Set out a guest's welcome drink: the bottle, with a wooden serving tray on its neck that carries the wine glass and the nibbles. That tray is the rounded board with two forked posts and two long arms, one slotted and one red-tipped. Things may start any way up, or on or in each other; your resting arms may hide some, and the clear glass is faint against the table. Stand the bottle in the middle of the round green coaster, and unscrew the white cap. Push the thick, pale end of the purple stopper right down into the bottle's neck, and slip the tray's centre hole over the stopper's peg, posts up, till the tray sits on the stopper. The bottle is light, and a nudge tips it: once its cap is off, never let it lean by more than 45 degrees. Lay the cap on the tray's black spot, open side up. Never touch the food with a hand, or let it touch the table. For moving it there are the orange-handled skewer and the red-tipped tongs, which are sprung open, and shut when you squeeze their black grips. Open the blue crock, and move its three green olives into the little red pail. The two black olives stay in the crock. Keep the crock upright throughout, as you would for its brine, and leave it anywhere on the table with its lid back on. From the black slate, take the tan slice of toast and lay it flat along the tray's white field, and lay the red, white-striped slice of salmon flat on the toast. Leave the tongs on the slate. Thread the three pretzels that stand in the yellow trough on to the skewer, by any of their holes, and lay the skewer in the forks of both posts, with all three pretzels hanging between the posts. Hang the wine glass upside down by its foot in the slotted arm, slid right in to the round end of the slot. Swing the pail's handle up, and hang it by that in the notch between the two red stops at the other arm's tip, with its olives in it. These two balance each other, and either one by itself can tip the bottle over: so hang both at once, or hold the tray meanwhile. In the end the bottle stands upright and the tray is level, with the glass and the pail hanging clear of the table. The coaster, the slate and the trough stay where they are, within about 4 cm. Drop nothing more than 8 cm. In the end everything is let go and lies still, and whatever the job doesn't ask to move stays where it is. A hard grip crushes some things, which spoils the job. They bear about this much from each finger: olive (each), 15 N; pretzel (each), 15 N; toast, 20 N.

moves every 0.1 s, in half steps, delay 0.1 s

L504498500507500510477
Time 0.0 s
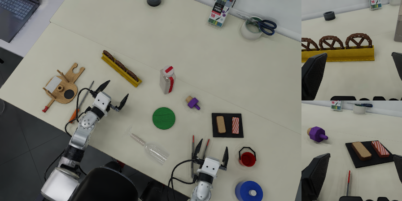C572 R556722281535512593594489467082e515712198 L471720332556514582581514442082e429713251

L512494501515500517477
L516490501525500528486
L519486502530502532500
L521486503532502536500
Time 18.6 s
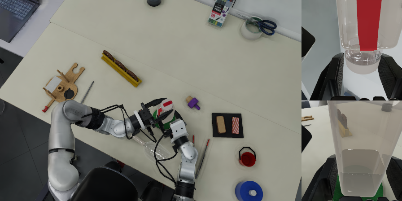C572 R513722309457516589590499543055e524712222 L516694310588493548452500588038e441672294

R496502497 L495500498e521486503
R496502497 L496496497
R498504496 L497492499
R498504496 L499488498
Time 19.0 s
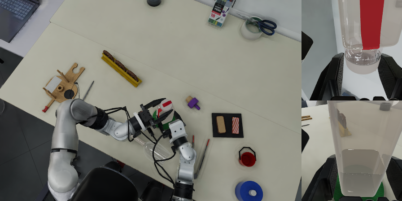C572 R513722309460517590591499541055e523712221 L515694309585493552448499585038e446668294

L499486498
L500490500
L499490503
L499488503
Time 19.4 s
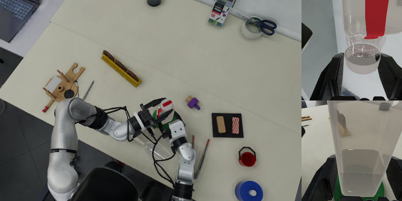C572 R513722309460516590591499540055e523712221 L515692309585492552448500586038e446666294

L499486503
L499492503
hold
hold
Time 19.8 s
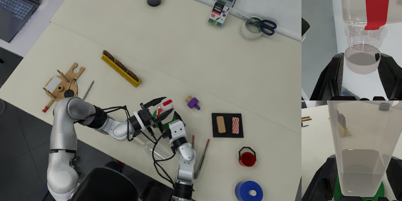C572 R513722309460516590592499540055e523712221 L515690309585492552448500586038e446665294

hold
R500502500500500500522 L497490504491500496490
R500500500500500500522 L498480505481500489490
R508486480500500500519 L496476506468500481490
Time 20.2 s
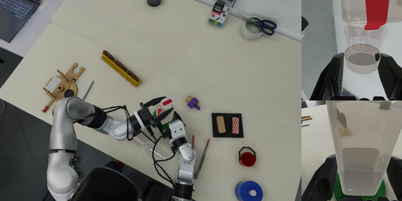C572 R512724308460519590592502540065e523712220 L515690309585493552448502586038e445665294

R518448469510500497500 L500476504460500475490
R526438453510500497500 L500476504458500474490
R529434452510500497500 L499480503458498474490
R542440454504504495500 L499480503458498474490
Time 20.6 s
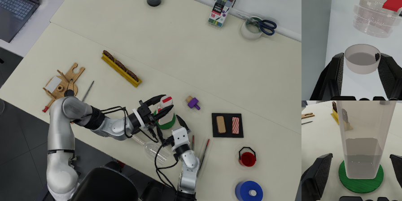C572 R515721301460520589591503540075e524712214 L515686310585495553450527582038e443664294

R555448454497508495500 L501482502460498473490
R545462470499508494500 L500486504472498480490
R552470474495510494500 L501488502478498482490
R565474474492514493500 L499488503478498484490
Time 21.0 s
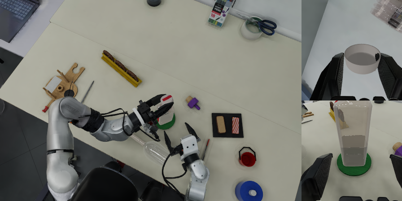C572 R522716293463525590593503537075e528710208 L515684311583496555454549573038e442665294

R579476466487518491500 L501486502475500481490
R583476465485518492500 L501486502472500480490
R583478465484518490500 L500486504472498480490
R585478464484520490500 L500486504474498480490
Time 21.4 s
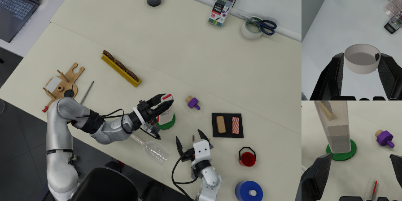C572 R534715287472536589596503529075e533707205 L515683311582497557458564564038e441667294

R585476464486520489500 L500486504474498480490
R587476465486520489500 L498486505474496480490
R587476465486520489500 L498484505476496479490
R562478477492514493500 L497484508471496474490
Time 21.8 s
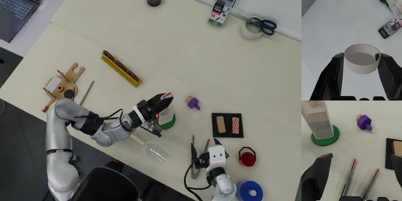C572 R545714281481547586598502521075e538703203 L514682312581498559463576554038e439669294

R537482493500508496500 L496484511467496470490
R519482502504504495500 L496484511464494469490
R515482503506504495500 L495482512465494466490
R515482503506502495500 L494482514465494466490
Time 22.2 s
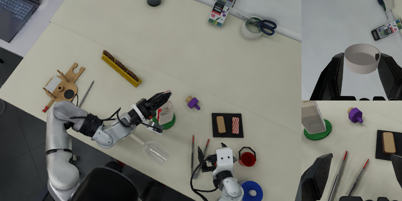C572 R551713277485552584599503516075e540701202 L513682314578498563475591534038e438673293

R514482506506502495500 L489484519465492466490
R512486505504502495500 L489484519467492465490
R508492503 L488486520467492465490
R504496500 L485486523468490464490
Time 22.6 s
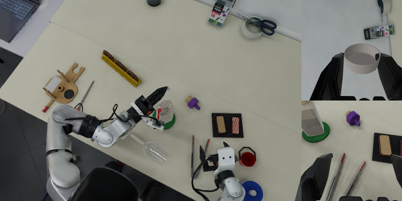C572 R552712278486551585599501515075e541701202 L512682317575499567488598514038e436679292

L481488525470490464490
L479490529470488464490
L473494531470486464490
L470496533471484465490
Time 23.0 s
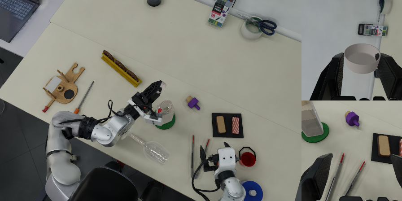C572 R552711278487551585599500515075e541701202 L508682321569500572510599491038e434686289

L466498535471484465490
L463502537473482464490
L460504536473482464490
L456508538475480463490
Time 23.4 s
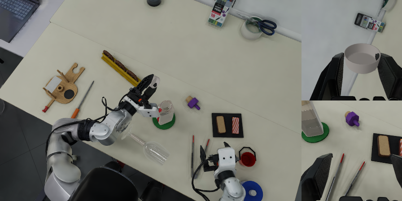C572 R552711278487551585599500515075e541701202 L503685327562502579530592475038e434693285

L452510538476478465490
L447516536476476465490
L442520536477476467490
L439524535477476467490
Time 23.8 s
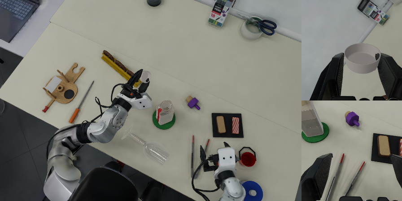C572 R552711278487551585599500515075e541701202 L495689332551504586551579466038e433700279

L437524534477476467490
L433528532479474468490
L430532529479472468490
L428534526480472470490
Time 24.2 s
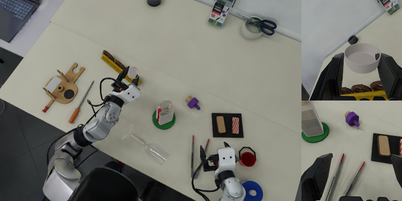C572 R552711278487551585599500515075e541701202 L485694338539509592570562464038e433705273

L427536524480472470490
L449522515488480481490
L449524510488480481490
L442532509487478480490
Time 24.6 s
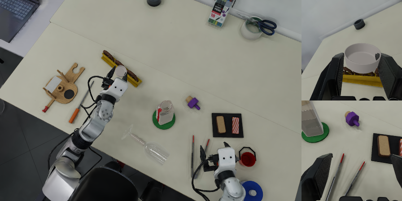C572 R552711278487551585599500515075e541701202 L474700342526514595583547470038e434709268

L449532506487480484490
L446528505489480483490
L441532503488478481490
L446534500489480483490
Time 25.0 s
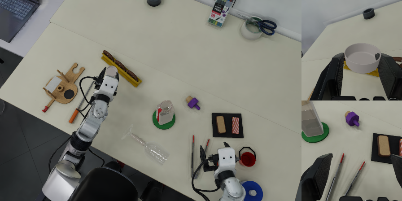C572 R552711278487551585599500515075e541701202 L464705343515519597591535479038e434711264

L444530499490478485490
L437534496489476483490
L444532495490478485490
L440532492490478485490
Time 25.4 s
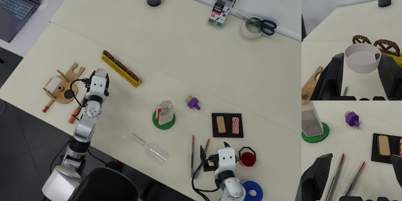C572 R552711278487551585599500515075e541701202 L454711344503526597597524490038e435712260

L437534491490476485490e494504483
L441532490491478487490
L440532488491478487490
L435532483491474487490
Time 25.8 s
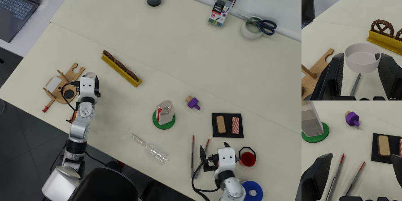C572 R552711278487551585599500515075e541701202 L443717343492532595599515503038e435713258

L440532483491476487490
L438530480492476488490
L437528478492476488490
L441528476493476490490
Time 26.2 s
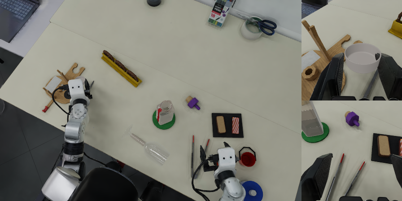C572 R552711278487551585599500515075e541701202 L431722340480538590598508519038e436714256

L462518483495486494490
L471516483495488496490
L474512484495490496490
L474514484496488497490
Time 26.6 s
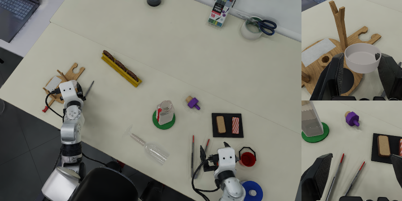C572 R552711278487551585599500515075e541701202 L424725338472542587596503529038e436714254

L477512485496492497490
L482510487497494499490
L486506489497496499490
L489506492497496499490
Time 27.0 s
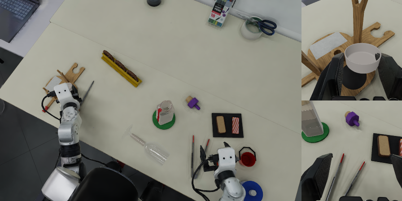C572 R552711278487551585599500515075e541701202 L419727336467544584593502536038e436714254

L490508489497496499490
L491506491497496499490
L496504493
L499504494
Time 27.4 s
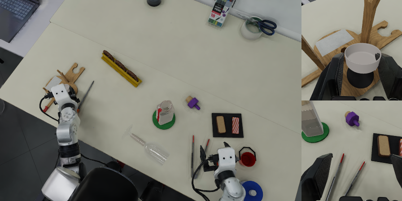C572 R552711278487551585599500515075e541701202 L417728335465545582592501539038e436714254

L504500498
L505500497
L505500497
L505500497
L506498499
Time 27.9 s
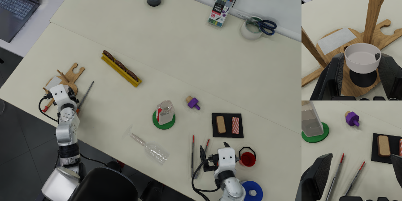C572 R552711278487551585599500515075e541701202 L416728334464546581592501540038e436714253

L504496500
hold
hold
hold
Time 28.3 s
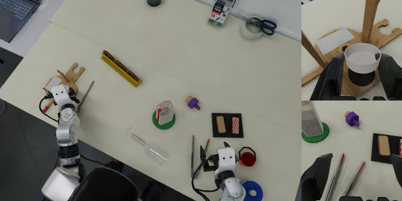C572 R552711278487551585599500515075e541701202 L417728334465546582592501539038e436714253

hold
L501510502
L501518502
L501520502
L500522500
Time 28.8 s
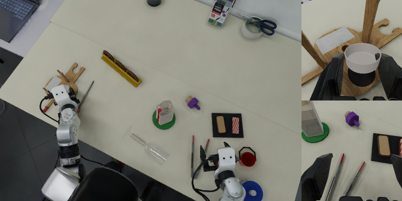C572 R552711278487551585599500515075e541701202 L417729334465545582592501539038e436714253

L498520501
L497518499
L497518499
L497518499
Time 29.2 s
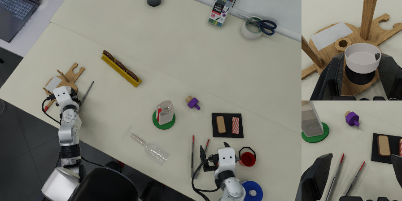C572 R552711278487551585599500515075e541701202 L417732335466546582592500538038e436715252

L497516499
L499510498
L499506498
L499504498
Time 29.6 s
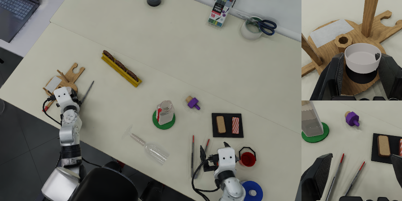C572 R552711278487551585599500515075e541701202 L417734335466546582592500539038e437715252

L497504499
L497504499497500504516
L497502499497500504516
L500502500499500503514
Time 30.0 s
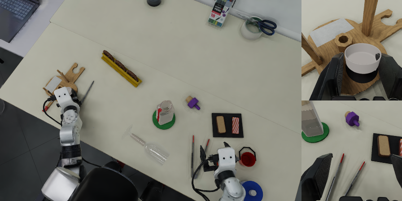C572 R552711278487551585599500515075e541701202 L417734335465546582592501539045e437715252

hold
hold
hold
hold
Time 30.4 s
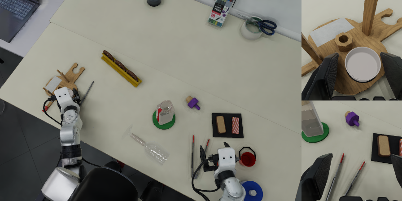C572 R552711278487551585599500515075e541701202 L417735335465546582592502539052e437715252

hold
hold
hold
hold
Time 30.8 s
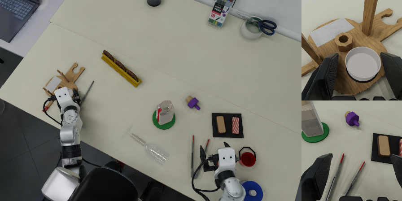C572 R552711278487551585599500515075e541701202 L417735335465546582592502539052e437715252

hold
hold
hold
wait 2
R498506514497494490460 L504484491
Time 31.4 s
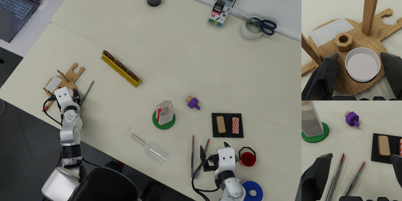C572 R552711278487551585599500515075e541700203 L417735335465546582592502539052e437715251

R497514529494488483460 L508470480
R494524546490482471462 L514456466
R492534551486482469481 L520454456
R491538554485480465493 L519456457502510499500
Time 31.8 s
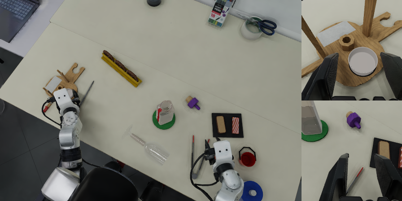C572 R551712283486554583597491523029e544699207 L418730331464545581592503539052e437715249

R491540554485480465500 L514460461503518501500
R493540553484480463500 L500470473506532504500
R493540553485480463500 L491476482511540504500
R494540555485480463500 L480476483515544503482
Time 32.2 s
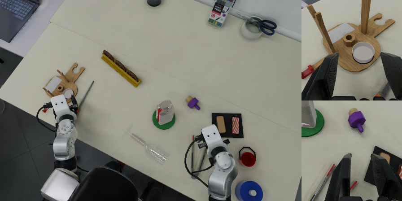C572 R549716292487562578591476535025e547696215 L419725324470544584595505531052e434715243

R494538555486478464500 L478474482521542501482
R491538556485478465500 L471478479522540500489
R491538554484478463500 L464476478524538499500
R491538554485478463500 L458476479524538499500
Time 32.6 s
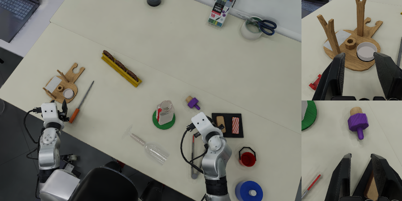C572 R548721302491569571579461548025e547692225 L415722321492536593600506506035e424710233

R493536553486478464500 L454480481524536499500
R498524535490486476500 L463486485517524498500
R502514517495492485500 L461490489513524498500
R503502505499498494500 L458492492512530496500
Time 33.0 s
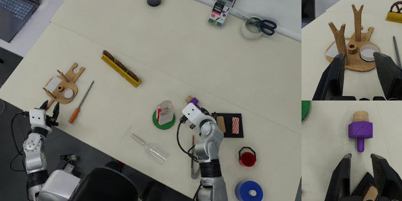C572 R546727311496576565564452560025e545690236 L410720318514525596599505484035e419707230

R497496508 L459492494508522498500
R497492508 L461496498506520495500
R497492508 L466498499504520494500
R498492505 L461498502504520495500
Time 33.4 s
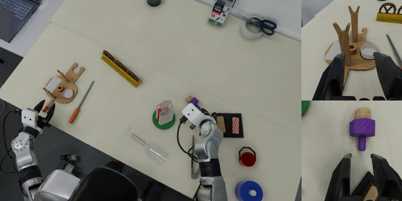C572 R547728311497577564563452561025e544690237 L407721318533520592594505465035e415705235

R499496503 L467498497503510496500
L470496498503508496500
L473494500502510495500
L471494504502512495500
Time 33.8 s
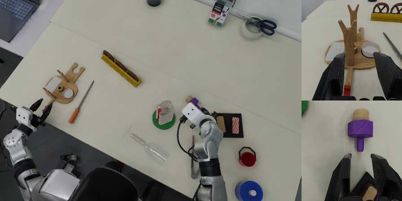C572 R547727311498576565563451560025e544690237 L404722319542520589590503457035e412704241

L472498503500514496500
L471498501500510496500
L476498497
L481496494
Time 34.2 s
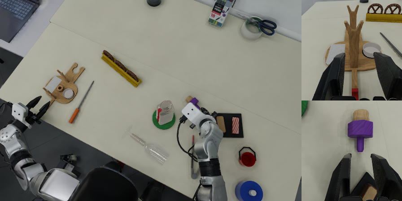C572 R547727311498576565562451561025e544690237 L402722321552519583585501447035e410701251

L487492496
L487490497
L486490498
L486490498
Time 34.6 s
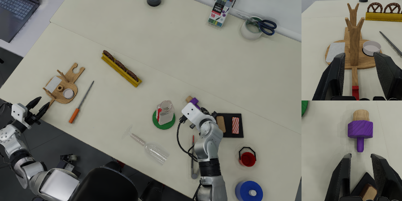C572 R547727312498576565562451561025e544690237 L401722321553519583584500446035e410701252

L490492498
L493492499
L498494501
L498498501
